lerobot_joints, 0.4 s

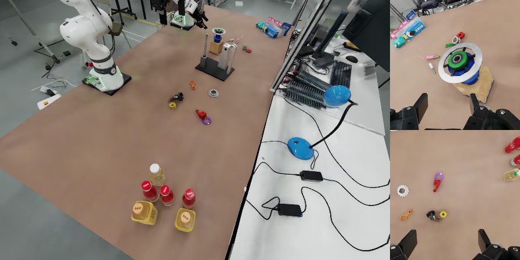R joints -2 -9 -3 -93 0 90 2, 517 -570 532, 7 -2 -100, -11 -99 1, 90. L joints -45 8 -23 -130 51 104 -107, 337 198 211, 55 53 -65, 33 -85 -42, 65. Camera 834 -1081 767, -20 53 -83, 89 44 6
{"right_j1.pos": -2.0, "right_j2.pos": -8.8, "right_j3.pos": -2.7, "right_j4.pos": -93.2, "right_j5.pos": -0.4, "right_j6.pos": 89.8, "right_j7.pos": 2.1, "right_grip.pos": 99, "left_j1.pos": -45.0, "left_j2.pos": 8.3, "left_j3.pos": -23.1, "left_j4.pos": -129.7, "left_j5.pos": 51.1, "left_j6.pos": 104.0, "left_j7.pos": -107.0, "left_grip.pos": 71}

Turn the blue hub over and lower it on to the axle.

{"right_j1.pos": -2.0, "right_j2.pos": -8.8, "right_j3.pos": -2.7, "right_j4.pos": -93.2, "right_j5.pos": -0.4, "right_j6.pos": 89.8, "right_j7.pos": 2.1, "right_grip.pos": 99, "left_j1.pos": -50.7, "left_j2.pos": 25.5, "left_j3.pos": -21.3, "left_j4.pos": -117.1, "left_j5.pos": 58.3, "left_j6.pos": 88.9, "left_j7.pos": -125.9, "left_grip.pos": 71}
